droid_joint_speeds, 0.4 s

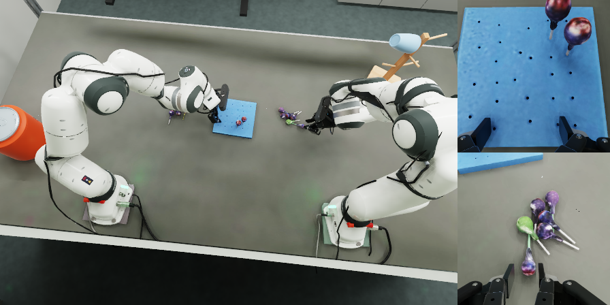R joints 14 7 2 -152 91 154 -141, 400 -354 51, 18 52 -84, 95 -31 1, 33. L joints -25 32 -20 -123 -26 166 76, 429 73 18, -1 -37 -93, -100 5 0, 85. Camera -200 -5 1206, 34 2 -94, 9 -100 2

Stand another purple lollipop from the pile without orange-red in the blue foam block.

[0.00, 0.12, 0.02, 0.07, 0.13, 0.01, -0.12, 0.62, 0.00, 0.00, 0.00, 0.00, 0.00, 0.00, 0.00, 0.05]
